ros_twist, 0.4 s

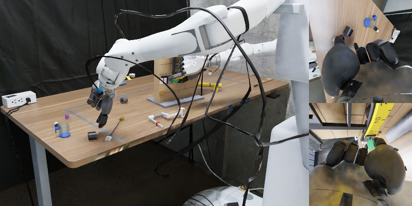R 449 111 132, 90 7 -43, -13 -90 -42, 23, tips -78 -147 222, -77 -179 224, -38 -138 130, -17 -140 127, 0 -149 119. L 391 565 65, 21 45 -87, 91 -42 0, 41, tips -58 145 220, -59 197 221, -22 149 125, -2 151 121, 15 158 110. Camera -520 1135 496, 69 -64 -32, -68 -73 0

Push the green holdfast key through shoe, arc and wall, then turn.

right_twist: {linear: {x: 0.016, y: -0.003, z: 0.000}, angular: {x: 0.00, y: 0.00, z: 0.00}}
right_gripper: {position: 0.000}
right_thumb: {thumb_x: 0.000, thumb_y: 0.000, thumb_z: 0.000}
right_index: {index_x: 0.000, index_y: 0.000, index_z: 0.000}
right_middle: {middle_x: 0.000, middle_y: 0.000, middle_z: 0.000}
right_ring: {ring_x: 0.000, ring_y: 0.000, ring_z: 0.000}
right_little: {little_x: 0.000, little_y: 0.000, little_z: 0.000}
left_twist: {linear: {x: 0.000, y: 0.000, z: 0.000}, angular: {x: 0.00, y: 0.00, z: 0.00}}
left_gripper: {position: 0.044}
left_thumb: {thumb_x: 0.000, thumb_y: 0.000, thumb_z: 0.000}
left_index: {index_x: 0.000, index_y: 0.000, index_z: 0.000}
left_middle: {middle_x: 0.000, middle_y: 0.000, middle_z: 0.000}
left_ring: {ring_x: 0.000, ring_y: 0.000, ring_z: 0.000}
left_little: {little_x: 0.000, little_y: 0.000, little_z: 0.000}
